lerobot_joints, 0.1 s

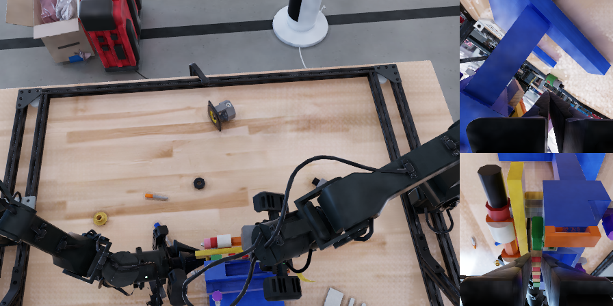R joints 20 97 76 -40 10 17, -116 -60 155, 0 50 -87, -100 -1 0, 10. L joints -25 112 33 57 -30 131, -98 34 74, 12 -94 -32, 76 30 -58, 0. Camera -271 -10 904, 44 -3 -90, -8 -100 -1
{"right_j1.pos": 20.0, "right_j2.pos": 97.1, "right_j3.pos": 75.8, "right_j4.pos": -40.2, "right_j5.pos": 9.7, "right_j6.pos": 17.1, "right_grip.pos": 12, "left_j1.pos": -24.8, "left_j2.pos": 112.3, "left_j3.pos": 33.5, "left_j4.pos": 56.6, "left_j5.pos": -30.1, "left_j6.pos": 130.7, "left_grip.pos": 0}

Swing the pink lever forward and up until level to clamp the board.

{"right_j1.pos": 20.0, "right_j2.pos": 97.1, "right_j3.pos": 75.8, "right_j4.pos": -40.2, "right_j5.pos": 9.7, "right_j6.pos": 17.1, "right_grip.pos": 0, "left_j1.pos": -22.8, "left_j2.pos": 112.7, "left_j3.pos": 32.3, "left_j4.pos": 58.8, "left_j5.pos": -28.2, "left_j6.pos": 132.0, "left_grip.pos": 0}
